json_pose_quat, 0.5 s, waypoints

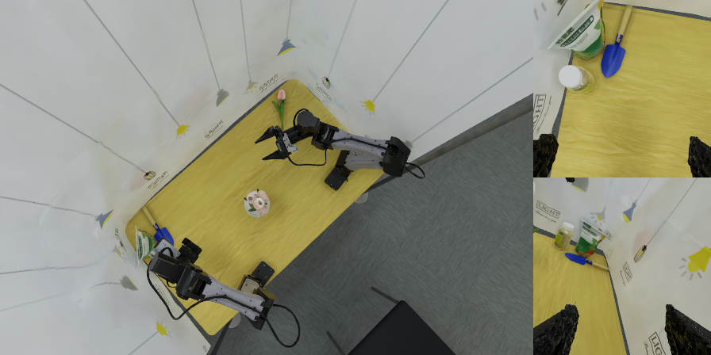R 279 -101 303, 45 89 -9, 79 -35 50, 67. L 271 359 319, 45 1 -89, 1 -100 0, 94. Camera 65 137 1533, 11 -14 -98, -78 -62 0
{"right": {"position": [0.279, -0.101, 0.303], "rotation": [0.194, -0.508, -0.536, -0.646], "gripper": 0.067}, "left": {"position": [0.271, 0.359, 0.319], "rotation": [0.004, -0.972, -0.007, -0.234], "gripper": 0.094}}

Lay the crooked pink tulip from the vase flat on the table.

{"right": {"position": [0.206, -0.052, 0.290], "rotation": [0.222, -0.196, -0.650, -0.700], "gripper": 0.059}}
